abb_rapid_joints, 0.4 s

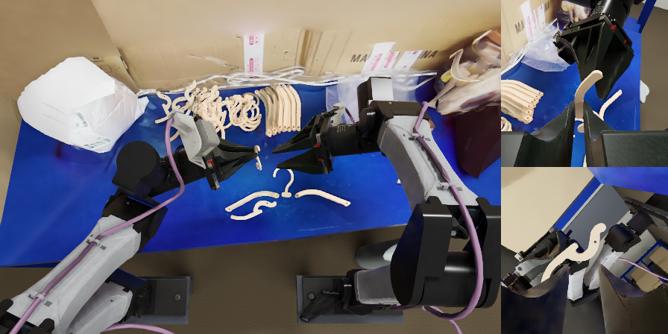R joints -2 95 62 -57 -66 42, 262 -74 186, 3 91 -41, -68 -29 -67, 29. L joints -22 69 26 42 46 -7, 261 -12 215, 37 -93 -1, -92 -37 14, 8. Camera 56 -13 811, 28 0 -96, 0 -100 0
T_ROB_R: MoveAbsJ [-1.6,95.3,62.3,-56.8,-65.5,42.1], vmax, fine, tool0;
T_ROB_R: g_MoveTo 29.5;
T_ROB_L: MoveAbsJ [-22.3,68.7,26.0,41.7,45.7,-7.4], vmax, fine, tool0;
T_ROB_L: g_MoveTo 8.0;

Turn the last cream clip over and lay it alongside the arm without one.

T_ROB_R: MoveAbsJ [-1.1,97.0,61.4,-56.6,-64.9,43.7], vmax, fine, tool0;
T_ROB_R: g_MoveTo 28.1;
T_ROB_L: MoveAbsJ [-22.1,68.0,26.0,41.7,46.0,-7.1], vmax, fine, tool0;
T_ROB_L: g_MoveTo 0.0;
